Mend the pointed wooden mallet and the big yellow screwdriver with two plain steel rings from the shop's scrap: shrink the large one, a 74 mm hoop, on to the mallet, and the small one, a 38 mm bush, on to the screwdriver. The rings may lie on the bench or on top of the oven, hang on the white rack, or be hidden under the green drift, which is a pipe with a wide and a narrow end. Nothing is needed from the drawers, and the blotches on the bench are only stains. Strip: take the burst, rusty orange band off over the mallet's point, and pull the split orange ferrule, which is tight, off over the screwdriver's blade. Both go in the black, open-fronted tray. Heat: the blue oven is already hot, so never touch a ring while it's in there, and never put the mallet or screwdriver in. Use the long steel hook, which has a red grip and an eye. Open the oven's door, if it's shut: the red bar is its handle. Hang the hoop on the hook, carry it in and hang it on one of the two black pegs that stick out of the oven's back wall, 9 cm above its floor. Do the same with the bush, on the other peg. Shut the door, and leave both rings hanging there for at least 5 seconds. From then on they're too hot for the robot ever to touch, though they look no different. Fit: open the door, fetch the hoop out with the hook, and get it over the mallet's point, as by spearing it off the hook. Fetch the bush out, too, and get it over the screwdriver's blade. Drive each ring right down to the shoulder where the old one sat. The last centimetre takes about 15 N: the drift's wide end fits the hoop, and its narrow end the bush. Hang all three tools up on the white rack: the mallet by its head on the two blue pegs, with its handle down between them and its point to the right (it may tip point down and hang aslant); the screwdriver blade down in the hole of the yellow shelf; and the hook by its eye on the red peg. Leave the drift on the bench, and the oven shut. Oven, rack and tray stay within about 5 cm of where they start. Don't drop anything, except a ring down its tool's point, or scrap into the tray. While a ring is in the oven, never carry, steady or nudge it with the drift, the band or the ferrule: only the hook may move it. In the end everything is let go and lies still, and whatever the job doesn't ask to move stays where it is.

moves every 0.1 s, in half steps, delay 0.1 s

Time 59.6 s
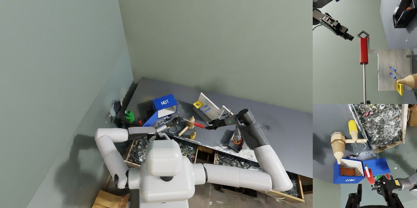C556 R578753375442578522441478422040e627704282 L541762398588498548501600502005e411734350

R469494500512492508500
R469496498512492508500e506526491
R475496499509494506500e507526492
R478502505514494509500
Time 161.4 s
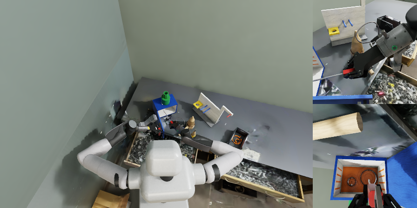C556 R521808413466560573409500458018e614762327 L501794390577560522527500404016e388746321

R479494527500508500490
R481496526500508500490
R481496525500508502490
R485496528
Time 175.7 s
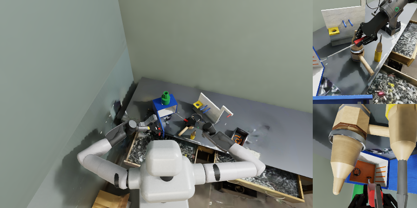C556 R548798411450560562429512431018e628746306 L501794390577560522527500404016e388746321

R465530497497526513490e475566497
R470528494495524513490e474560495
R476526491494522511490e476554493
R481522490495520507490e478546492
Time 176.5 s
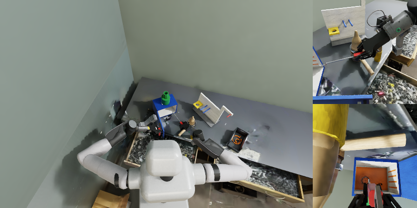C556 R541807409464559572411501454018e621764304 L501794390577560522527500404016e388746321

R494500499
R496502499
R496502499
R496500499
hold
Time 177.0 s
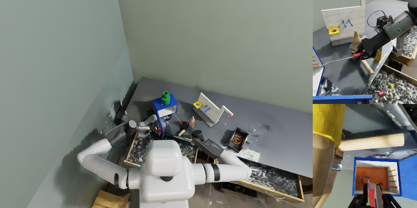C556 R541807409464559572411501455018e620765304 L501794390577560522527500404016e388746321

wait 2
R494502509
R488502519500504500490
R485500528
R481496526500504502490
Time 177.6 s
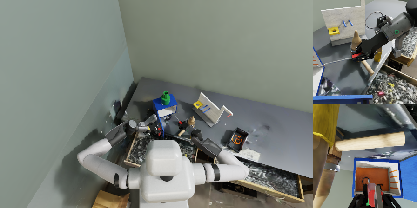C556 R539808411465559572410500456018e618768306 L501794390577560522527500404016e388746321

R483496528500506500490
R481498526
R484498522500504502490
R488498523
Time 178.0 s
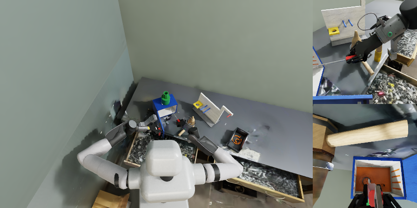C556 R536808416468560573409500459018e612773311 L501794390577560522527500404016e388746321

R485500524500504500490
R485498526500504498490
R483498526500504500490
R483496528500506500490
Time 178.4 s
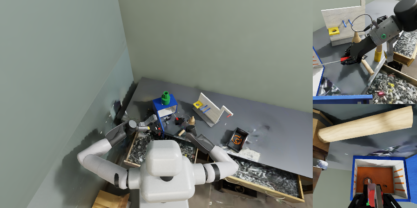C556 R533808421470560574407500462018e608777315 L501794390577560522527500404016e388746321

R483500528
R486498519
R490498521
R489498525
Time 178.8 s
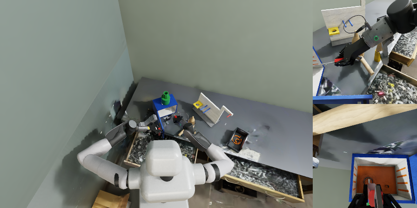C556 R531808425472560575407500464018e603779319 L501794390577560522527500404016e388746321

R488498529
R490498531
R491498524
R491496524
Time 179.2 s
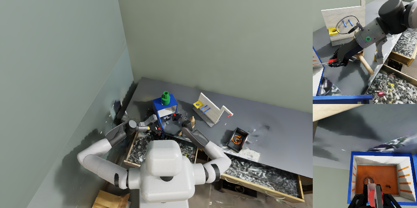C556 R529808430472560575407500464018e600780323 L501794390577560522527500404016e388746321

R489498525
R488498529
R492498520
R491490506505502503490
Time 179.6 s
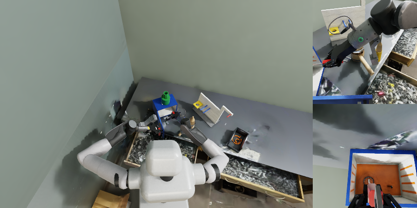C556 R527808435472560575407500464018e597780326 L501794390577560522527500404016e388746321

R487486497507502505490
R490484492509500504490e510496492
R499480496511500504490e519492492
R512486499511500502490
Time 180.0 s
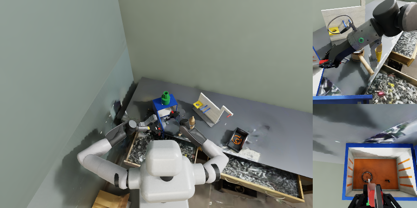C556 R524805435470555578406499465018e598780326 L501794390577560522527500404016e388746321

R517490503508500500490
R516496490
R514498481
R517498476
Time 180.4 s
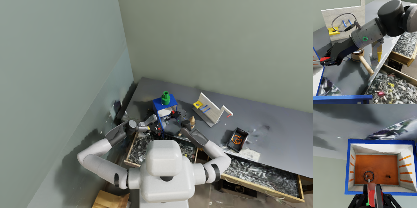C556 R526803434470551580406500465018e601779324 L501794390577560522527500404016e388746321

R519500475
R519500474
R517500474
R517498476
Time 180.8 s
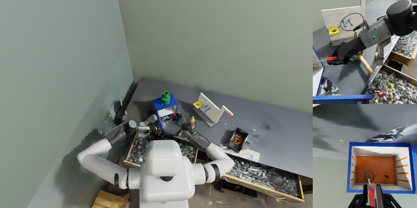C556 R528803428470551580406500465018e604778319 L501794390577560522527500404016e388746321

R517498476
R519500474500498500490
R519500474
R518500480
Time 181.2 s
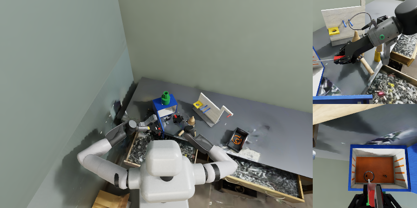C556 R530803423469551580407499464018e608777315 L501794390577560522527500404016e388746321

R516498480
R520498477502498498490
R521500475502496498490
R521500475500496500490
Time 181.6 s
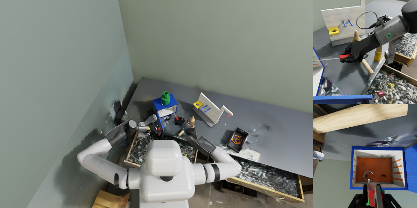C556 R533803419468551579407500462018e612774311 L501794390577560522527500404016e388746321

R521500475500496500490
R518500480
R518500480500496498490
R518498478500494498490
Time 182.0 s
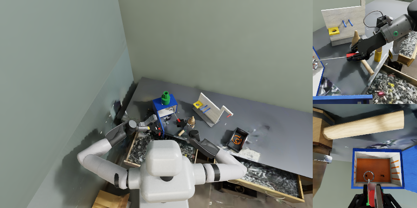C556 R536803414465551578408499460018e617769307 L501794390577560522527500404016e388746321

R522498477502494498490
R521500475
R521502473500496498490
R516502480
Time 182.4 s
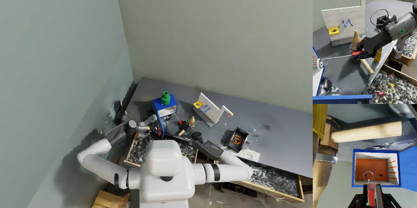C556 R539803409463551577410499457018e622761303 L501794390577560522527500404016e388746321

R537468474501490496490
R556434464501484494490
R571420460503482487490
R568426455503480483490
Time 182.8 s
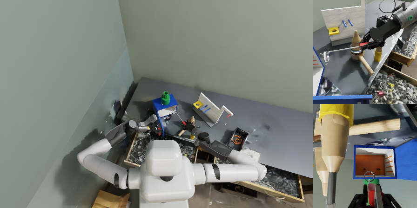C556 R546794404457550575413498451018e629738300 L501794390577560522527500404016e388746321

R575424447500478482490e438214489
R592410452502480481490e426286430
R595406468506484482490
R577414469506484489490
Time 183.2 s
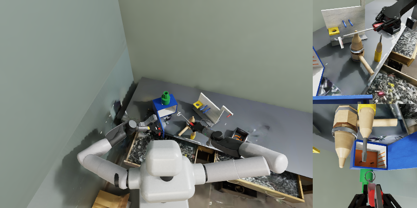C556 R558780393449554567422504437018e622692296 L501794390577560522527500404016e388746321

R560440483507490494490e504532395
R542460497508494498490e506532440
R529478494502492500490
R527484492500492500490
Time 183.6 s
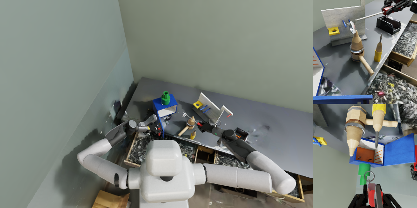C556 R568771388445555563428508431018e621693279 L501794390577560522527500404016e388746321

R530488489500492498490e503518475
R522490495e505526476
R518496498502494500490
R519504492500488500490
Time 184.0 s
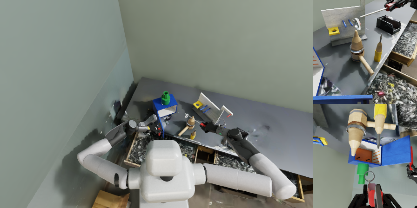C556 R572769386443556559432508427018e622696275 L501794390577560522527500404016e388746321

R529510492498488498490
R527512490498488498490e514532499
R521510492498490500490e513536495
R516506499498490502490
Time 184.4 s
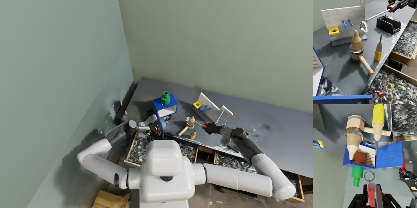C556 R577772383438558553439507421018e623699276 L501794390577560522527500404016e388746321

R518514498498490500490
R520520496498490500490
R519520492496488501490
R519518494496490501490e512526510
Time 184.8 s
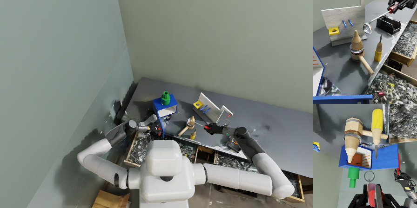C556 R580775382433558547446505416018e626703278 L501794390577560522527500404016e388746321

R516518497498492500490e510528508
R510510498500494502490
R510508498498494500490
R511510496498492500490
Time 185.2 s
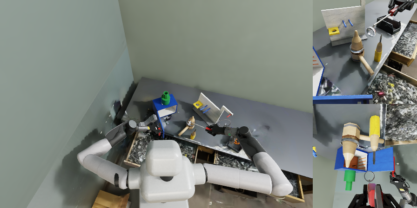C556 R583778381431559542451503413018e627707280 L501794390577560522527500404016e388746321

R512510498498494500490
R510510498498494500490
R507510496
R507510496500496500490
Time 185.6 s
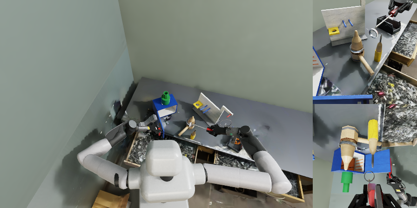C556 R585780381429559538455502411018e628709282 L501794390577560522527500404016e388746321

R507510496498496500490
R507508496498496500490e505516505
R507508496498494500490e505516505
R506504501
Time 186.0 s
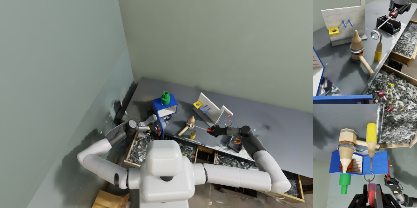C556 R586782380427559535457501410018e629710283 L501794390577560522527500404016e388746321

R506506501500496500490
R505506497
R507508496498496500490
R507508496498494500490
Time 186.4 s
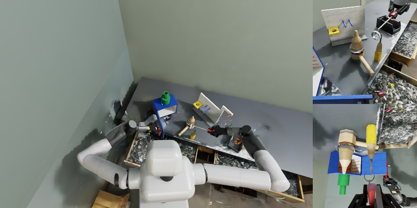C556 R587783379426559533460501408018e629712284 L501794390577560522527500404016e388746321

R508508498
R506506499
R503504497
hold
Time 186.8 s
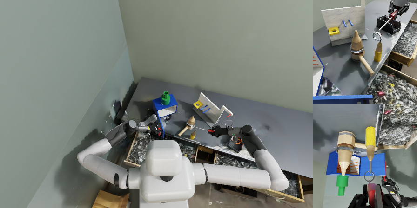C556 R589784379426559531461500408018e630713285 L501794390577560522527500404016e389746322

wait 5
L511500502
L524500505
L532500507500498500490
L532500507
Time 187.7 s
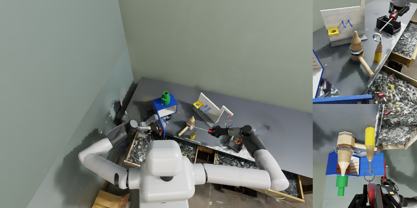C556 R589784379426559531462500408018e630713285 L503794390577560522528500404017e390747323

L530500508500496500490
L528500508
L530500508500496500490
L530500508
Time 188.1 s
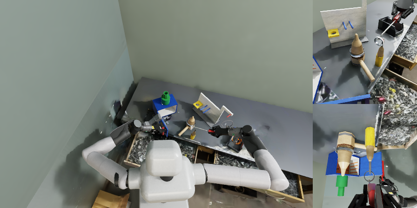C556 R589784379426559531462500408018e630713285 L509794391576561523530499405017e393749327

L522500506
L520500508500496500490
L525500511
L528500515502496500490
